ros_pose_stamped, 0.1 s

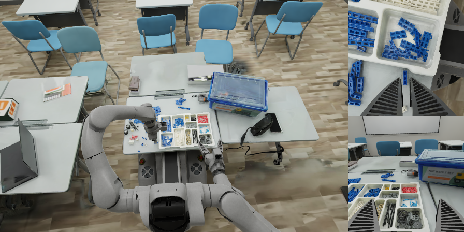R 362 -249 158, 93 2 -37, 2 -100 -3, 119. L 443 99 37, -1 -1 -100, -98 -20 1, 15. Camera -129 -33 1271, 53 -1 -85, -5 -100 -3
right_pose: {position: {x: 0.3625, y: -0.2485, z: 0.1582}, orientation: {x: -0.827, y: 0.000, z: -0.562, w: 0.015}}
right_gripper: {position: 0.1188}
left_pose: {position: {x: 0.4429, y: 0.0990, z: 0.0372}, orientation: {x: 0.773, y: -0.634, z: 0.000, w: 0.005}}
left_gripper: {position: 0.0147}

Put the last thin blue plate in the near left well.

left_pose: {position: {x: 0.4418, y: 0.0986, z: 0.0250}, orientation: {x: 0.773, y: -0.635, z: -0.001, w: 0.004}}
left_gripper: {position: 0.0160}
